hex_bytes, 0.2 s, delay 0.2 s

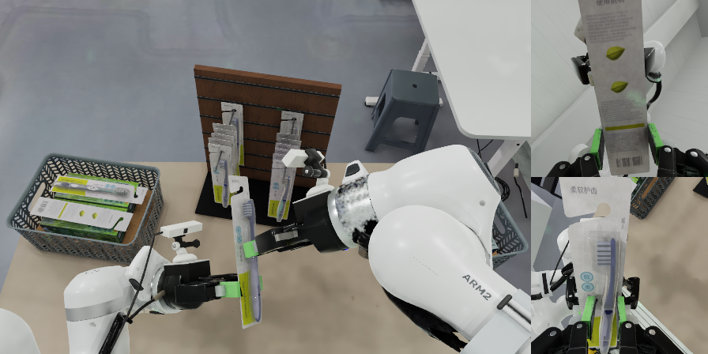R 5 591 287, -76 64 4, 59 68 43, 21. L -9 624 237, 80 -57 -19, -59 -68 -44, 50. Camera 956, 3 81 59, 100 -3 0

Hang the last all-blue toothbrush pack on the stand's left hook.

8077FC806800800800FFF8008007AA800800800228
